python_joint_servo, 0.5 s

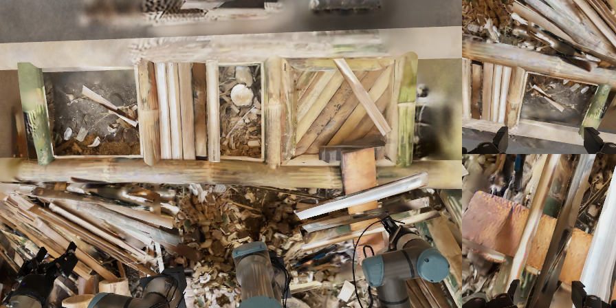R joints 3 -82 119 -123 -88 -20, 164 -659 247, 4 8 -100, 92 39 7, 63. L joints 72 -127 111 -102 -82 -15, 372 272 596, 48 0 -88, 0 100 0, 87. Camera 586 -403 1446, -7 17 -98, -21 -97 -15
right.servo_j([0.044, -1.424, 2.070, -2.145, -1.529, -0.356])
right.gripper.move(0.063)
left.servo_j([1.254, -2.212, 1.937, -1.784, -1.425, -0.269])
left.gripper.move(0.087)

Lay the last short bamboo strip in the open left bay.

right.servo_j([0.394, -1.094, 1.608, -2.051, -1.550, -0.846])
right.gripper.move(0.064)
left.gripper.move(0.088)
